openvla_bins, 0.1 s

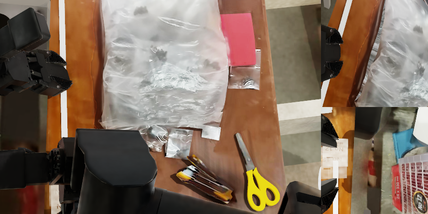R -161 133 889, -34 27 90, -7 -96 26, 59. L -175 -57 950, 50 6 86, 32 91 -25, 0. Camera 917, 0 -27 -96

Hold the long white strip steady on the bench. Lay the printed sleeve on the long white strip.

128 130 131 128 128 128 148 128 128 128 128 128 128 0
